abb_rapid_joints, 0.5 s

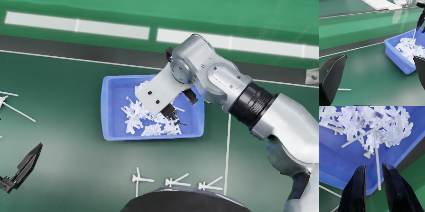R joints -96 -18 70 30 -8 7 79, 315 38 82, 4 13 -99, 65 75 13, 17. L joints 11 19 79 -40 -23 49 -84, 156 284 171, 90 -36 -25, -37 -93 2, 82. Camera 115 38 686, 24 4 -97, 16 -99 0
T_ROB_R: MoveAbsJ [-95.5,-17.9,70.4,29.6,-7.7,7.5,78.9], vmax, fine, tool0;
T_ROB_R: g_MoveTo 17.0;
T_ROB_L: MoveAbsJ [11.2,18.8,78.5,-40.2,-23.0,49.2,-83.6], vmax, fine, tool0;
T_ROB_L: g_MoveTo 81.8;

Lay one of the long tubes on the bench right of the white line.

T_ROB_R: MoveAbsJ [-90.4,-21.0,70.5,22.0,-10.6,10.8,70.9], vmax, fine, tool0;
T_ROB_R: g_MoveTo 16.1;
